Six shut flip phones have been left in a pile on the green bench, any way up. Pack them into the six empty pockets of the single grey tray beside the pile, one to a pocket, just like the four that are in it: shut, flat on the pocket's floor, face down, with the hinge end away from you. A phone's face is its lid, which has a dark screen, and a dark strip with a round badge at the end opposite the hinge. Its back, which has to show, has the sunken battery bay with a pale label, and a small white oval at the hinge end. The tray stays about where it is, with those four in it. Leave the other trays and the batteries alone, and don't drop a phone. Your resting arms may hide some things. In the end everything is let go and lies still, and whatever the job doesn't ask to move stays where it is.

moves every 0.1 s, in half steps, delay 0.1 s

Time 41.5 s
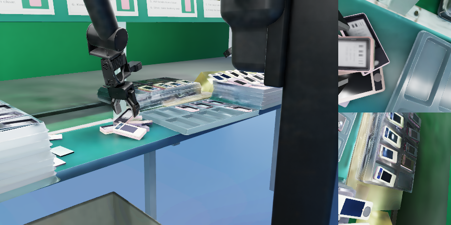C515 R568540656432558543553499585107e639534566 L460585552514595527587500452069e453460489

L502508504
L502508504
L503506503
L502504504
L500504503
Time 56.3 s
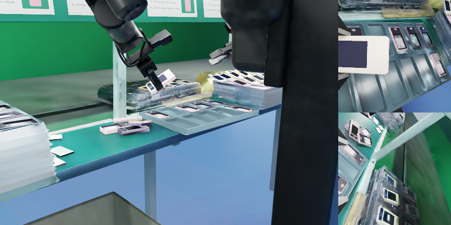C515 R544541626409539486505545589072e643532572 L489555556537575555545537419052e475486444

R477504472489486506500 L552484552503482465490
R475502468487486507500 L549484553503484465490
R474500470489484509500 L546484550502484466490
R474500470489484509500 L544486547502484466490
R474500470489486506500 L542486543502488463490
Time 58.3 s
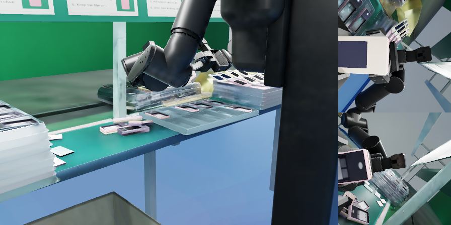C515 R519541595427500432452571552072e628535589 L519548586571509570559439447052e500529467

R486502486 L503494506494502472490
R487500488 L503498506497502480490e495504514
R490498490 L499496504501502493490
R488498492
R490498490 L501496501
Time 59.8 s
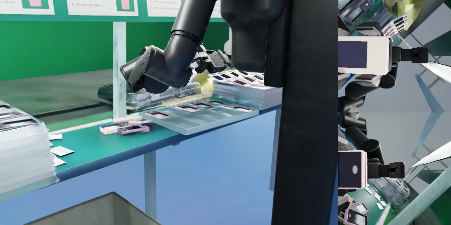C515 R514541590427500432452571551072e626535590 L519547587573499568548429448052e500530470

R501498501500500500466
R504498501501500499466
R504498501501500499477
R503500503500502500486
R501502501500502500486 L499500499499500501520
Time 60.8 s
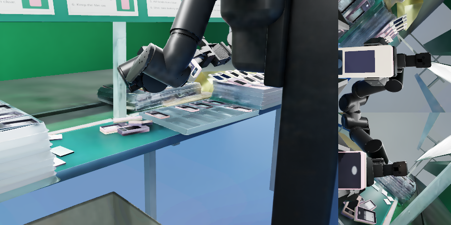C515 R519537592427510432460574554052e628534594 L517547584573499569548430448071e498529468

R554524510506502476490 L471516478470500499500
R545524507504502482490 L471508484479500505500
R538532503505502480490e537484513 L471510487479498505500
R544548498506504473490e539482515 L468516484470496502500
R535538498505502480490 L473510488477498503500
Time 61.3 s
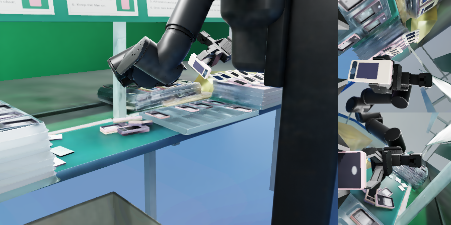C515 R529543595429528435476577559052e633531596 L511550579572514568549420465071e493526466

R534538496505502480490 L470510488477496503500
R541552498508504472490 L466520484468494502500
R544554498509506467490 L457524481463492504500
R537550496509508470490e523486514 L456520483465492505500
R537552502509508470490 L457520484466490504500e471486516
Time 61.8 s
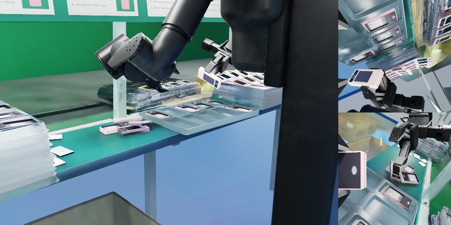C515 R539555595436550441498575566052e638530596 L503556575569535563552415492071e489524469

R538554503509508467490 L459520485466488504500e468482514
R534550499508510469490 L458528480463490507500
R531548502509510470490 L461526483466488506500
R530544498509510470490e522478524 L459524485468486505500e463468498
R527542498509512470490e532466536 L460526481466486504500e450452486
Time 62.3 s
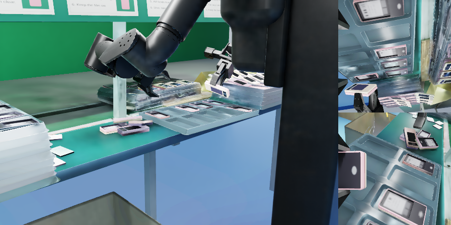C515 R547568596448572453525565572052e641526600 L494562571560557556554419524071e483521473

R531542499512512470490 L457532473465484508500
R528538496512510470490 L460532476466484509500
R524534495511512471490e511478527 L464530477465484508500
R520532497512512473490e506484522 L463528478468482508500e476470494
R521528498513512471490 L463528478469482509500e481474491
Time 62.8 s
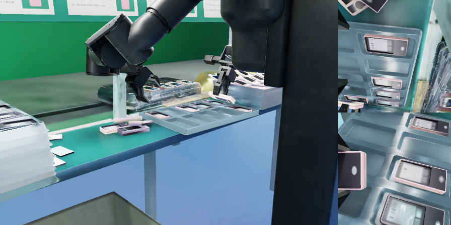C515 R553578597465588469550546574052e646521606 L484569566549575545551434555071e475512471

R515522495514514474490 L465528475468482511500
R513518495515514476490 L470524480471480511500
R510516493515514476490 L471522481472480512500
R507514493514514477490 L476520482473480511500
R505510491514516477490e485502510 L480518484473478511500
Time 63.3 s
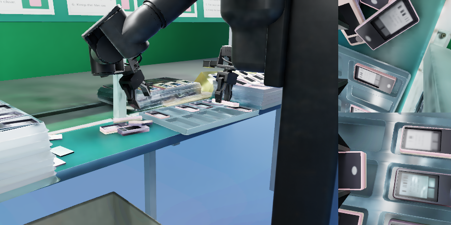C515 R557584599485598487568520571052e644522606 L474575561533590530543458580071e472509469

R503508491516516477490e482500516 L481516485473478513500
R506506497518512478490 L487514488478480512500
R501502493508508488490 L498510493487488507500
R504500498504500496490 L498510493487488507500
R504500501e497478533 L494510492483484509500e493494502
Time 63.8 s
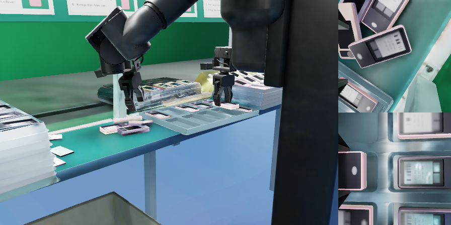C515 R557586598499600500577501563052e640521610 L469578558519597517530478593071e473510469

Re495474537 L497508494486486509500e490490504
R504498504 L497500494492494506500
L496502496490492507500
R501500496 L493504496486486512500
Re494476533 L499504499488486510500e490494510
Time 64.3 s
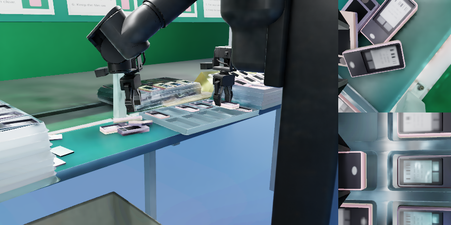C515 R558585598500600501577500564052e639519614 L467580556510599507520491598071e472509470

Re492472537 L501504499486482514500e489492514
R503500508 L494502494482478519500
L503500500490488510500
L507500504
hold
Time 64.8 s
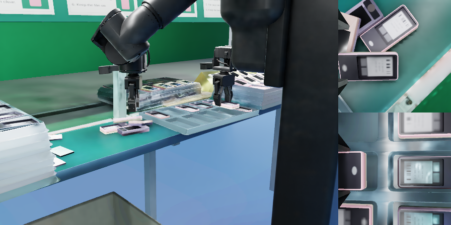C515 R558585598500600500577500564052e639516618 L466581556499600497505503600071e472510473

hold
hold
hold
hold
hold
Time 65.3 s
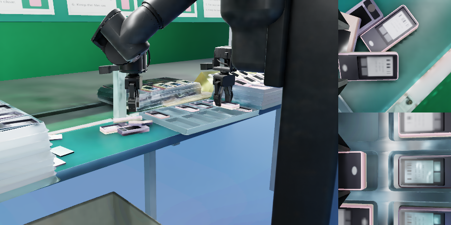C515 R558586598500600500577500564052e639515618 L466581556499600497505503600071e472511474

R503512500497502500490 L500506511494498494500
R504524498496502499490 L501512525490498490500
R508526500 L501516531490498488500
R503520497e496492510 L498518528488496489500e477486556
R501514496e493490513 L495518517487496490500
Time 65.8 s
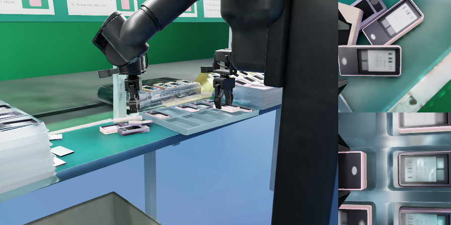C515 R558589598500600498578501563052e639515618 L467584560507599489504510599071e471512481

R502510504 L495516511488498492500
R500506503 L497512506494498494500
R500504503500500500514 L499510501
R500502500500500500514 L500512497e483480506
R500502500500500500511e495488514 L501512496e480474506
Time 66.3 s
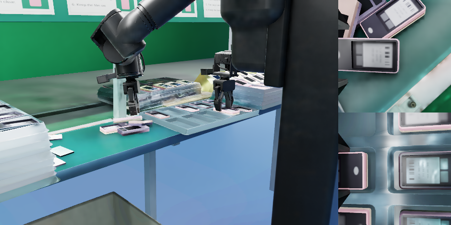C515 R558591598500600498578501563058e638514620 L468588562513598484503516599071e469510488

Re495486517 L493502496
R502500504 L496502499
L500508497
L500510497e486480509
L500510497e483476509
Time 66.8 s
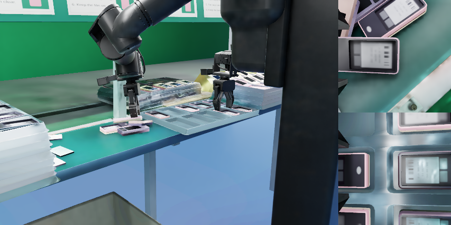C515 R559591598500600498578501563065e637513622 L468590561513598484503516599071e466507489

Re493486516 L491502497
Re495488514 L496500499
hold
hold
hold
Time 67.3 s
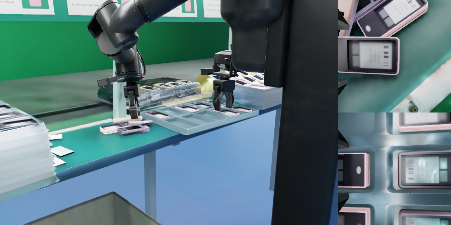C515 R558591598500600498578501563065e636512623 L467590561512598483503516599071e465504490

hold
hold
hold
hold
hold
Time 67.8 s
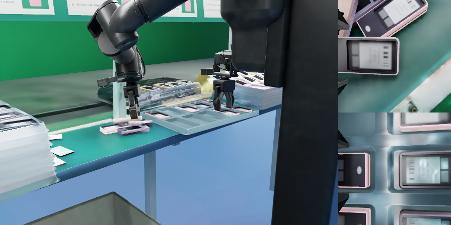C515 R559591598500600498578501563065e636511624 L467590561512598483503516599071e465504490

R500482500 L500502500500500500466
R500466500 L500504500500500500466
R497460503 L500504500500500500476
R497462503 L501504499500500500486e489484509
R497466503 L515480487501516499486e481468491
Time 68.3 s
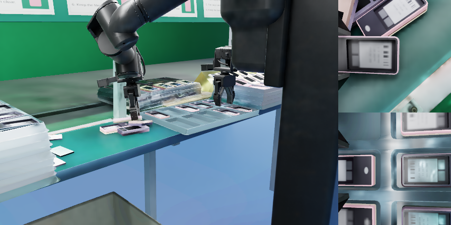C515 R559585597501600498578501563065e637510625 L467591561512598484502516599053e464504490

R497470503e498478520 L526454472504534498486
R499484504e495478520 L514464483506524500490
R499486504 L518472490506524500490
R499482501 L541468489507534498490
R499480501 L554472493507538498490e489474495
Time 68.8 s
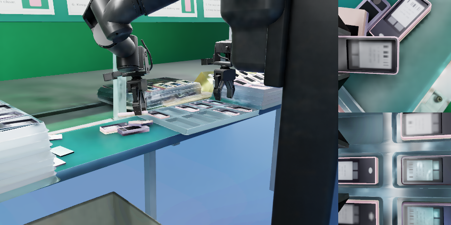C515 R559579597500600498578501563065e637506628 L474583557511598485525512596053e461498486

R499484504 L554482496507540498490e490478504
R500488503e496480516 L550490503508542500490
R499490501e492480517 L548498507508540500490
R499494504 L551504510507540498490
L548506510507540498490
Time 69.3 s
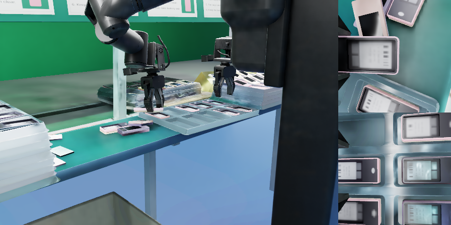C515 R559576597500600498578501563065e636503630 L488581556507599488558506581053e460495487

L541508512506540500490
L538508512506540500490e497494538
Re493486513 L536508512506538500490e495492540
Re492482514 L529504511506540503490
L526504511506540503490
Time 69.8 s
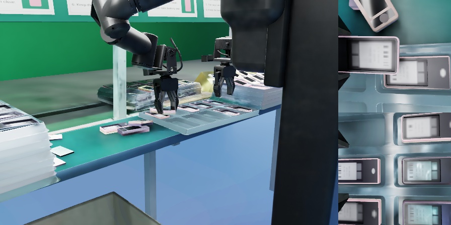C515 R559576597500600498578501563065e636502631 L498583558504600491583501556053e460496495

L523504511504536501490
L513502507503522500490
L510502507504522501490
Re492484512 L509502505503526503490
Re492482514 L510502507501526501490
